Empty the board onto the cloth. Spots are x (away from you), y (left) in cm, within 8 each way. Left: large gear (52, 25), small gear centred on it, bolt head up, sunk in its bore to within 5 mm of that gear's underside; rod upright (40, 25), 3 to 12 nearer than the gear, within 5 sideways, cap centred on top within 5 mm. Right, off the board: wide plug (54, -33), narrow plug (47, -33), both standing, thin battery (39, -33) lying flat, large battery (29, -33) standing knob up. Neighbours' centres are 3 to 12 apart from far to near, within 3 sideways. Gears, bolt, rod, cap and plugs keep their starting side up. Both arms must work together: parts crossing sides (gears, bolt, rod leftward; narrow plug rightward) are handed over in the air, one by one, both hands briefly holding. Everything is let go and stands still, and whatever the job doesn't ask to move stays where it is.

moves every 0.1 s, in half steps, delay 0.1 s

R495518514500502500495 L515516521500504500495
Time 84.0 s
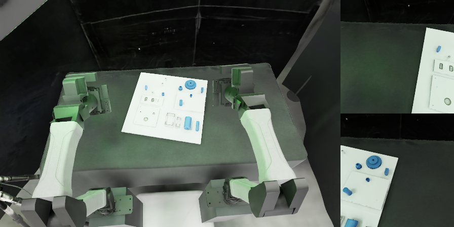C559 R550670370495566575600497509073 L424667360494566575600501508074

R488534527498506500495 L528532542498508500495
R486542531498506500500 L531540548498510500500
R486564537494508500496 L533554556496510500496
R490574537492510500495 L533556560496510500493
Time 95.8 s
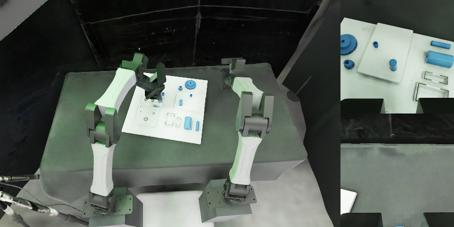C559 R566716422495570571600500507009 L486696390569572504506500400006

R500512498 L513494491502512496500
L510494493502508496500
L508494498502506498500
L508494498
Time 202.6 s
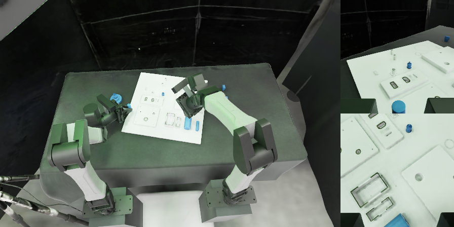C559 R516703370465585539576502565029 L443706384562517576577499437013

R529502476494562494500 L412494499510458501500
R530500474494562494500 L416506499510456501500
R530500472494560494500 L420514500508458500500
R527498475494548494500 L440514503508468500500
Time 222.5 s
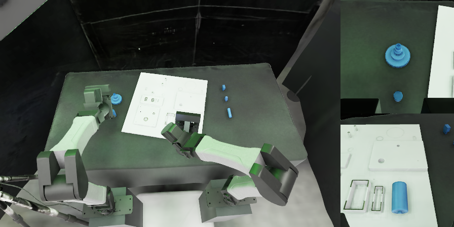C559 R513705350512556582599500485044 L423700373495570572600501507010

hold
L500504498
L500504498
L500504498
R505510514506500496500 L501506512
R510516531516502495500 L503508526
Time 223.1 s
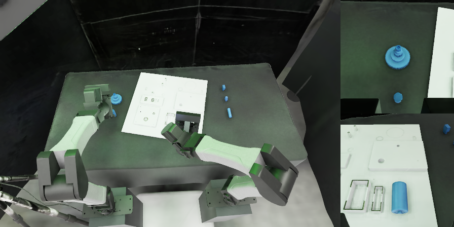C559 R513705351512556582599500485044 L423700374495569572600501507010

R511526547524502495500 L502510538
R515532553530502494500 L500510542
R509526557532500496500 L500512534
R501512558534500498500 L503510526
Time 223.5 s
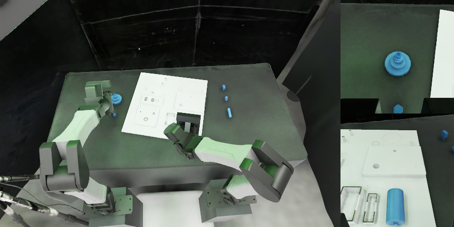C559 R516712357516548587599497484044 L423701380495570571600501507010

R493498548530498502500 L503510514
R492496540526498505500 L504512508
R496500530520498505500 L504510506
R499508524516500503500 L504512506
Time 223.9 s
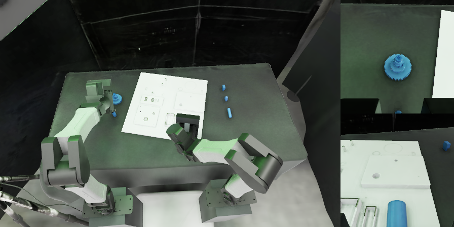C559 R515713363515537592599499485044 L423702381495570571600501507010

R501512514510500501500 L504514504
R501514510506500500500 L504518502
R504514506 L504522498
R506516504 L504522498
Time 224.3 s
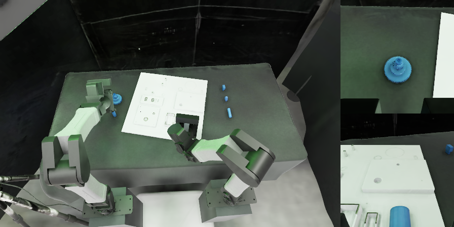C559 R515714366515534593599500485044 L422702382495569572600501507010

R506518500 L504524496
R506520498 L504526492
R506516498 L505526490
R504514496 L505526490
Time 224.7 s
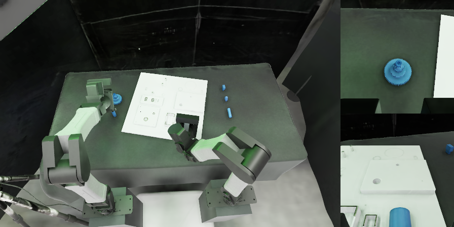C559 R515716367515533593599500484044 L422702383495568573600501507010

R504510494 L505526488
R502510494 L505526488
R504512492 L505524488
R504512492 L502514494
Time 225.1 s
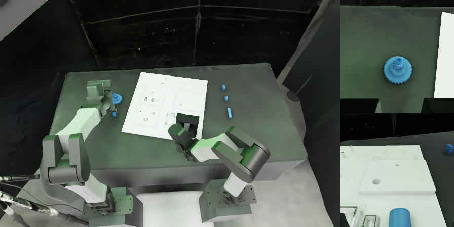C559 R515716367515533593599500484044 L423705382495570571600501507010

R504510494
R500506496
hold
hold
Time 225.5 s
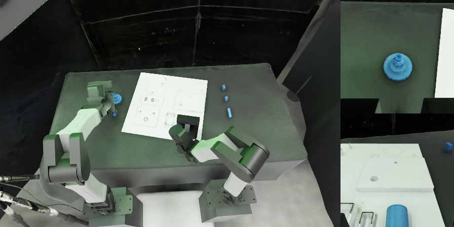C559 R516717366515533593599499484044 L423705382495570571600501507010

hold
hold
R498502500500500500494 L500500500500500500520
R498502500500500500494 L500500500500500500520
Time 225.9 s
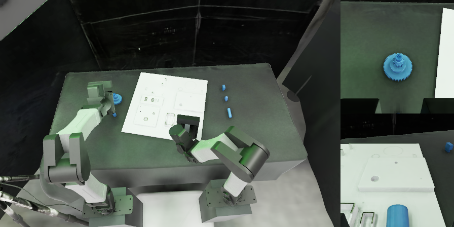C559 R516717366515534593599499484042 L423705382495570571600501507015

R500500500500500500488 L500500500500500500515
R500498500500500502488
R500498500500500502494
R500498500500500502488
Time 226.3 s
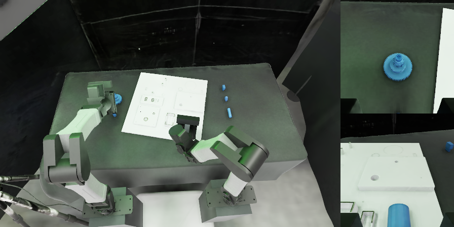C559 R516718366515534593599499485030 L423705382495570571600501507030

R500498500500500502494
R500498500500500500494
R500498500500500500494
R500498500500500500504
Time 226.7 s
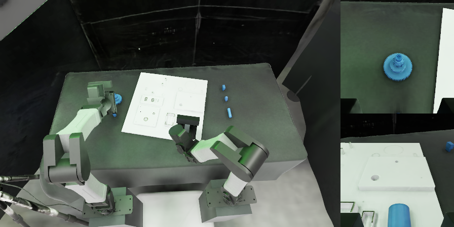C559 R516718366515534593599499485029 L423705382495570571600501507030

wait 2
R500476500 L500494492
R500454500 L501488484
R508440500494496502500 L501480474
R510434503490492503500 L502468470
R522446503476484503500 L500456464
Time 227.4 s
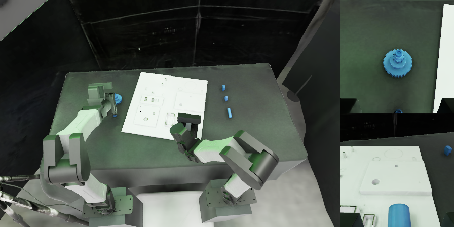C559 R517710366513535593599502486029 L423706379495571570600501507030

R532464498464476498500 L498452462504498502500
R537478490454470495500 L497452448500500502513
R535488484450464493500 L498452436498500500513
R531492478448460491500 L494450426496500500520
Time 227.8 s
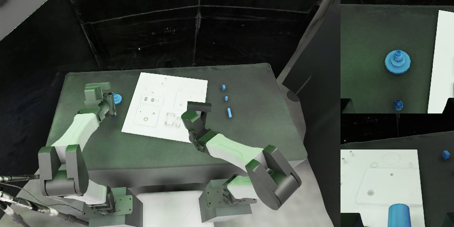C559 R524702368505549587600503493029 L423699375495569573600501507045

R529494476446458491500 L490448421496500500510
R532498474448458491500 L490460431494500500513
R534500472448458491500 L495474442492502500500
R538508470449458489500 L500492458492504500500
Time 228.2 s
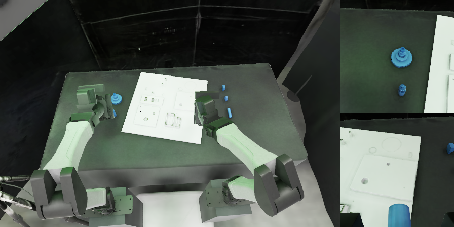C559 R531699367494567574600502507029 L421690367493567574600501509061

R540516470447458487500 L502500468492504500500
R542520470447458487500 L501500476494504500500
R544516470449460487500 L501496480496504500500
R546512473451460485500 L501494484
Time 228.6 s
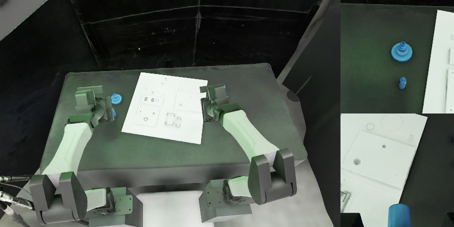C559 R539701365488583554598500522029 L421691364493569572600501508061

R547508475453460483500 L501494486
R549506475455460483500 L501494488
R552506473455462481500 L500498492
R556504473455462479500 L500500496
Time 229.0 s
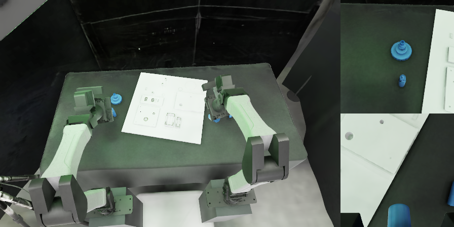C559 R547701363487593533593500537029 L421690363494569572600501507061

R557504475455462477500
R559504477455464475500
R563504478455464473500
R565510478458466472500
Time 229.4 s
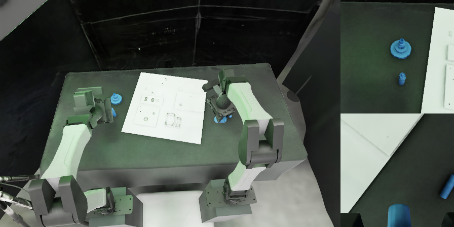C559 R554702361492599511586501551029 L422690362495570571600501507061

R567516480460466470500
R567520482462466468500
R567522488462466466500
R566522494466466464500
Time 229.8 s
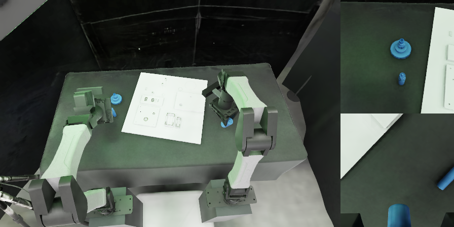C559 R562706358504600491577502564029 L422690362495570571600501507061

R562520497470468464500
R550512501479474473500
R538512504485480479500
R530514508489484483500
